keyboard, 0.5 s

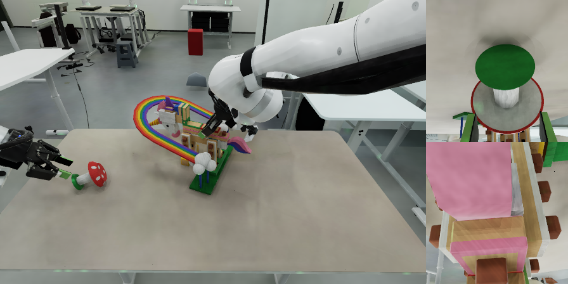R -23 449 632, -54 82 20, -34 0 -94, 32. L -427 493 492, 63 74 24, -35 0 94, 50. Camera 584, 1 61 79, 100 -2 0

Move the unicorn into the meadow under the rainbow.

R> d2 z22
